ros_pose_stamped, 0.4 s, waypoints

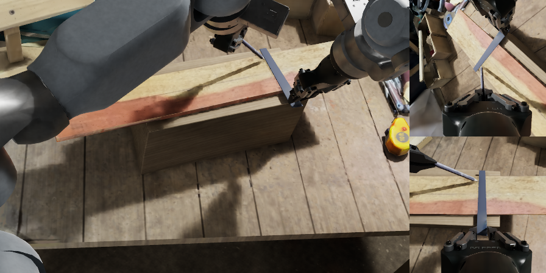R 597 -163 152, 34 10 -93, 28 -96 0, 21. L 669 -55 221, 49 -37 -79, -67 42 -62, 6. Camera -1 201 856, 58 -21 -79, -12 -98 17
right_pose: {position: {x: 0.5972, y: -0.1628, z: 0.1521}, orientation: {x: -0.974, y: -0.138, z: -0.179, w: 0.026}}
right_gripper: {position: 0.0207}
left_pose: {position: {x: 0.6692, y: -0.0555, z: 0.2212}, orientation: {x: -0.451, y: 0.831, z: -0.298, w: 0.134}}
left_gripper: {position: 0.0059}

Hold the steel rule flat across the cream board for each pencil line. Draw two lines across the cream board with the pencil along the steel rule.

right_pose: {position: {x: 0.5975, y: -0.1625, z: 0.1518}, orientation: {x: -0.976, y: -0.142, z: -0.167, w: 0.023}}
right_gripper: {position: 0.0000}
left_pose: {position: {x: 0.6122, y: -0.0692, z: 0.2195}, orientation: {x: -0.448, y: 0.833, z: -0.296, w: 0.131}}
left_gripper: {position: 0.0000}
